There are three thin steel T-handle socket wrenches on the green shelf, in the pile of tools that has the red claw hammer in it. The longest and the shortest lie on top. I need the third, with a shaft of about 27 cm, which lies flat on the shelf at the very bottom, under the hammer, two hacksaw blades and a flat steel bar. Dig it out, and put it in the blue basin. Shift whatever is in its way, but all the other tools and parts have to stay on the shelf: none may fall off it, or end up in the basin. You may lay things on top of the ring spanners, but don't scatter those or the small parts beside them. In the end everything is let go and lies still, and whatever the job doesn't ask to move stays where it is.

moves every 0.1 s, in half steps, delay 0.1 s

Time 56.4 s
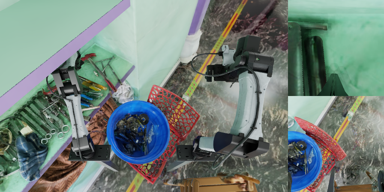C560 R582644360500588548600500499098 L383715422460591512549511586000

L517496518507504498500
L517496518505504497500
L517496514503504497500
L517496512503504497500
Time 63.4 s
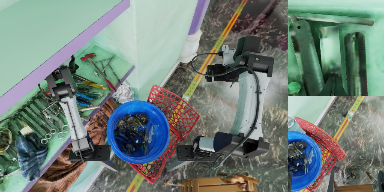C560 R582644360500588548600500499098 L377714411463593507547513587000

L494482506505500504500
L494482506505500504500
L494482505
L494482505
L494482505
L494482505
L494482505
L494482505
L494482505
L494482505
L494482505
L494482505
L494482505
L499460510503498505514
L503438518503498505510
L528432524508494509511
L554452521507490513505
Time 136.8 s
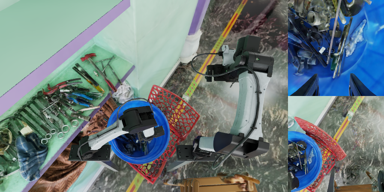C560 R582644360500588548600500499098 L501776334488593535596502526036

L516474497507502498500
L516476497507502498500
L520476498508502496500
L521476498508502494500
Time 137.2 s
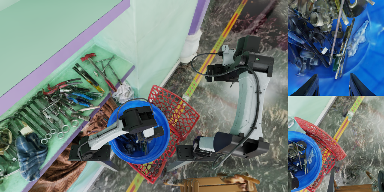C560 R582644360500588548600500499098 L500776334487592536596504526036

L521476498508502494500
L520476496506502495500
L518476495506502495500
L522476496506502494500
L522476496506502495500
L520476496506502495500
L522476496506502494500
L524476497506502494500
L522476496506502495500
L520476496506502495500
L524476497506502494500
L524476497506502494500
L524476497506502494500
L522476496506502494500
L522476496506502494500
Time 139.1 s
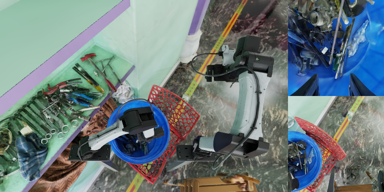C560 R582644360500588548600500499098 L500776333486592536596504526036

L520476502506502494500
L518476502506502495500
L516478501506502495500
L518478502506502495500
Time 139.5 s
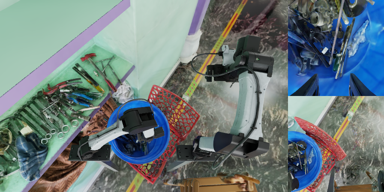C560 R582644360500588548600500499098 L500776333486592536596504526036

L518478502506502495500
L518478502506502495500
L520478502506502495500
L520478502506502495500
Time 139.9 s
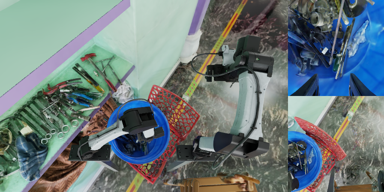C560 R582644360500588548600500499098 L500776334486592536596504526036

L520478502506502494500
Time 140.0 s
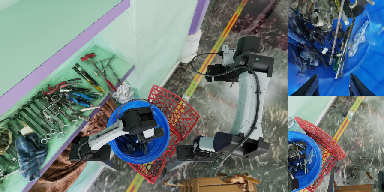C560 R582644360500588548600500499098 L500776334486592536596504526036

done
